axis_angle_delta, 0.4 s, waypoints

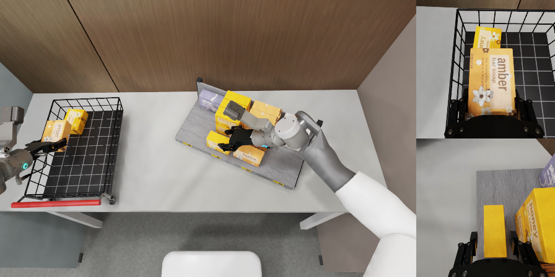R 528 -54 112, 31 64 -70, 90 -44 0, 48. L 497 491 169, 70 2 -71, 3 -100 0, 60. Camera 139 -25 879, 45 3 -89, 0 -100 -3

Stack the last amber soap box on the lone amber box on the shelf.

right position: -1.9 2.2 3.9; rotation: -0.06 -0.66 0.75 17.7; gripper: 5.0
left position: -1.2 -6.7 1.8; rotation: -0.56 0.04 -0.82 12.7; gripper: 1.9
